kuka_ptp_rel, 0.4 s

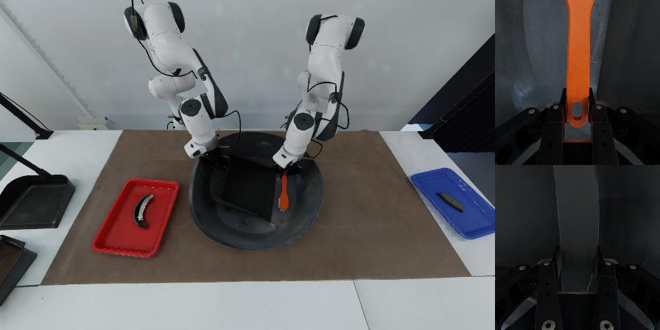R joints 29 3 -3 -128 12 136 32, 488 -137 97, 4 18 -98, -22 -96 -19, 40. L joints -44 9 15 -123 -3 133 -16, 510 173 60, 0 -1 -100, -13 -99 1, 24. Camera 977 -40 803, -58 4 -81, 3 100 3

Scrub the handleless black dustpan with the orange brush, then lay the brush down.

R: GRIP(0.0)
L: PTP_REL {A1 0.12, A2 1.53, A3 -0.16, A4 -0.84, A5 -0.36, A6 2.24, A7 -0.55}
L: GRIP(0.0)
